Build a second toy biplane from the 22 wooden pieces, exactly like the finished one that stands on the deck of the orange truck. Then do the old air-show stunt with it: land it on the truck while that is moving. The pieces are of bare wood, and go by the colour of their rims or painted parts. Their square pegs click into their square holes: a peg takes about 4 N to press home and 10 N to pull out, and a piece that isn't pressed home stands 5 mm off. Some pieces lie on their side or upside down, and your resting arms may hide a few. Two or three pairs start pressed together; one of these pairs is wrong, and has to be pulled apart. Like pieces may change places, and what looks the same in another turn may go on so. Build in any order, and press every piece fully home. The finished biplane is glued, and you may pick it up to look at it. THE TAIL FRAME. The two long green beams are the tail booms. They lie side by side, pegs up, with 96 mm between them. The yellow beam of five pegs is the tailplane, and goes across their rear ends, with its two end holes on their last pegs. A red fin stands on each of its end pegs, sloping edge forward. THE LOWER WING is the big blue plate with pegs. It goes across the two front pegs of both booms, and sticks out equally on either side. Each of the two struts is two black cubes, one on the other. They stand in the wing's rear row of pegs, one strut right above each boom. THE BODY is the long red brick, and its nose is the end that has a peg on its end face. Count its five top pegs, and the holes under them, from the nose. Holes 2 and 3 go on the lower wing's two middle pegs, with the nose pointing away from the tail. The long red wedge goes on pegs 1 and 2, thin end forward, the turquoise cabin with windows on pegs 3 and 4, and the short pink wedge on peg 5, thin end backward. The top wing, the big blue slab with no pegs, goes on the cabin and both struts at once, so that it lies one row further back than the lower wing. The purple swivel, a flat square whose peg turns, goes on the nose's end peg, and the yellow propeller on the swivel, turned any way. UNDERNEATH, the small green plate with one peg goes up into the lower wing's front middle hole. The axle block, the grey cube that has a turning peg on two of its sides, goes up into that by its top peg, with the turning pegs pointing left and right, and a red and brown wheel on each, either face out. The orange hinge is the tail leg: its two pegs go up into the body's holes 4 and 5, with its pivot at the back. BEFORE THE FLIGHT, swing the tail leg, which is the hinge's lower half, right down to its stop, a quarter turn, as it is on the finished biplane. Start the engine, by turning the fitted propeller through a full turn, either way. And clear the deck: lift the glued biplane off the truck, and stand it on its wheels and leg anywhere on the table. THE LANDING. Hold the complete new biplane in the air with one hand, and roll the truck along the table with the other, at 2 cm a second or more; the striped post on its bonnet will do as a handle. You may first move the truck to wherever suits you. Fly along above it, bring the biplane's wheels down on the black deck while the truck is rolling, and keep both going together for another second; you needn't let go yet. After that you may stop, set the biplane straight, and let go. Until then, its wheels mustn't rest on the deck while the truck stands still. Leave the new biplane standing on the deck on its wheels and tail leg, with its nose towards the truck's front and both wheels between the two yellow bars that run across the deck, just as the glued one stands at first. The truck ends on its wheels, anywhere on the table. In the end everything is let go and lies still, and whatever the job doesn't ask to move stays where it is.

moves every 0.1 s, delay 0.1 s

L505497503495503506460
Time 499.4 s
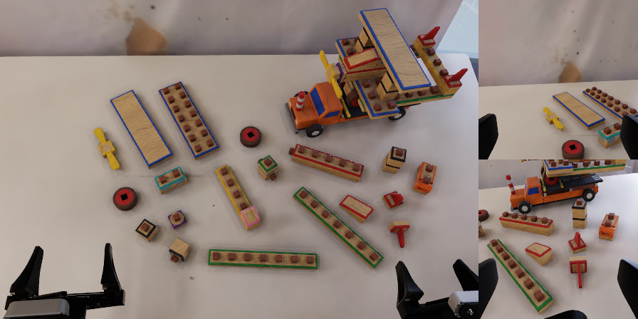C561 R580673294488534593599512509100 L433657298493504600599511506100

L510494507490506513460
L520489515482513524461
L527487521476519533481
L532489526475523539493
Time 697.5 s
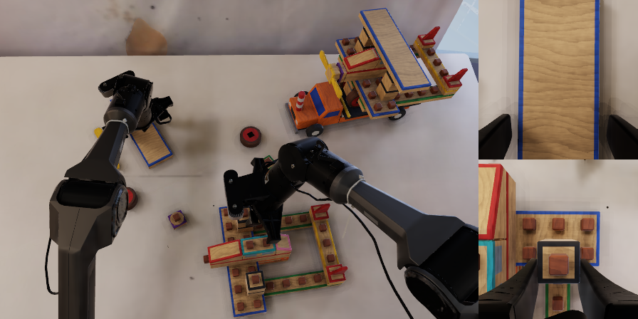C561 R503689321469595493482501598031 L438709387483594529586500551077

R512523493496499493490
R504509498498500498490
R501503500499500500490
R498497501500501501490
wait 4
R500499500500500500515 L500500500500500500460
R500498500500500500515 L500500500500500500460
R505485502500500500512 L503487500500500500460
R510472504 L505474499500500500460
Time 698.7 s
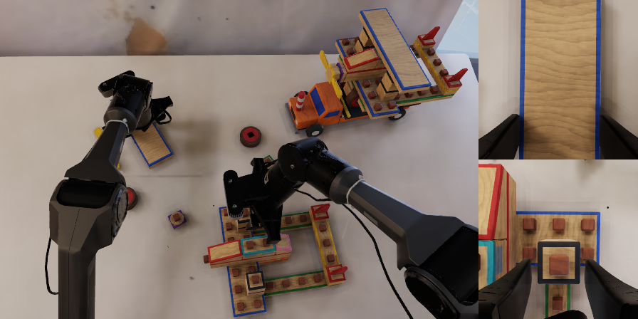C561 R503689321469595493482501598044 L438709387483594529586500551063

R519458524503511504500 L526463492501502500460
R529449545505521507500 L548455485502505499490
R537449562508530510500 L565453476503507498490
R541452569508534511500 L573457469503507498490
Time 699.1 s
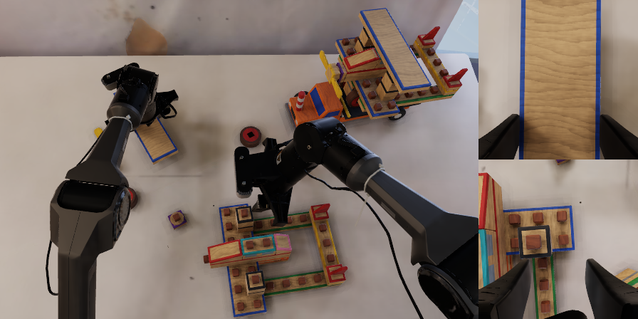C561 R508678330464593500495498600044 L445699385483594530587500549063

R546456567508535512500 L570464462501507498490
R548457566508535513500 L565469458500506498490
R554458563508535513500 L560471453500506498490
R558458561508535513500 L558472449500506499490
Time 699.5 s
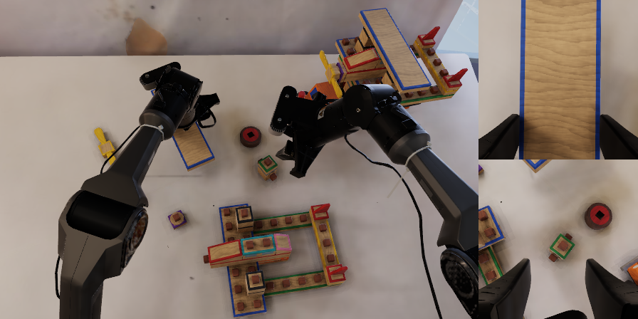C561 R522666352457588522533492594044 L468688374489593534591497540063

R563460557507534513500 L555474444500506499490
R567462554507534514500 L552476440500506499490
R571466549507534514500 L547480436499507499490
R574471546506533514500 L543483433498507500490
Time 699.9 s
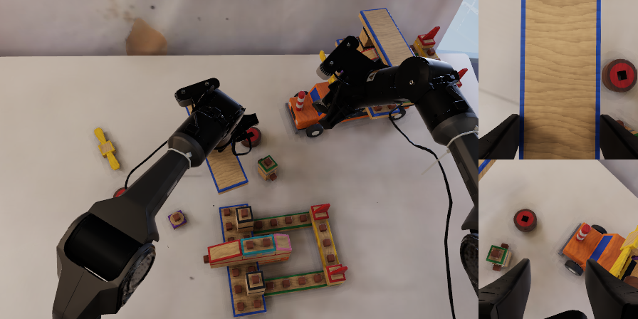C561 R542654371459579545567493574044 L487680357493593535595495532063

R578475542506532513500 L537486429498507501490
R581477538506532513500 L532489426498507501490
R576483533506529513500 L525492423498507502490
R571488530505526512500 L519495421497508502490
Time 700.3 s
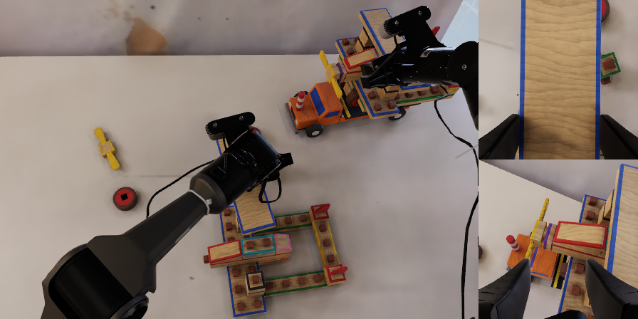C561 R566647385468571562589501545044 L501676334496594534597496523063

R547497526504518508500 L511502427497507503490
R526503522503511505500 L506508434498506504490
R511502514502505502500 L501514456499503503490
R506499507502503500500 L499516475499501502490
